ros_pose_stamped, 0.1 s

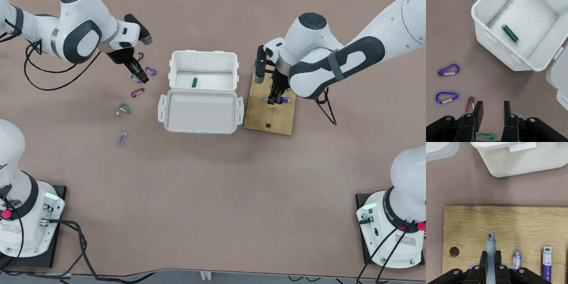R 364 -192 58, -6 15 -99, 99 -12 -8, 12. L 399 230 119, -3 -31 -95, -78 -59 22, 32. Camera -271 -11 1123, 41 1 -91, 3 -100 1
right_pose: {position: {x: 0.3644, y: -0.1918, z: 0.0582}, orientation: {x: -0.747, y: -0.660, z: -0.028, w: 0.078}}
right_gripper: {position: 0.0120}
left_pose: {position: {x: 0.3991, y: 0.2297, z: 0.1187}, orientation: {x: 0.890, y: -0.427, z: 0.057, w: 0.149}}
left_gripper: {position: 0.0315}

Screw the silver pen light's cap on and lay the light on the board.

right_pose: {position: {x: 0.3604, y: -0.2151, z: 0.0572}, orientation: {x: -0.762, y: -0.647, z: -0.013, w: 0.020}}
right_gripper: {position: 0.0000}
left_pose: {position: {x: 0.3803, y: 0.2640, z: 0.0977}, orientation: {x: 0.920, y: -0.376, z: 0.043, w: 0.100}}
